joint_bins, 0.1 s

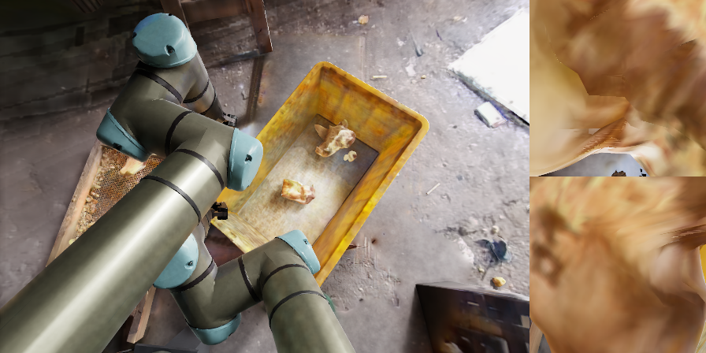R joints 119 -74 124 -166 -91 208, 438 163 350, 38 18 -91, 6 -98 -17, 60. L joints 68 -69 96 -120 -89 -16, 617 133 394, 4 2 -100, 10 100 2, 5. Camera 353 -44 967, 25 8 -96, 7 -100 -6

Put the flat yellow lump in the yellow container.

126 127 130 127 129 126 174 126 128 127 128 128 126 13
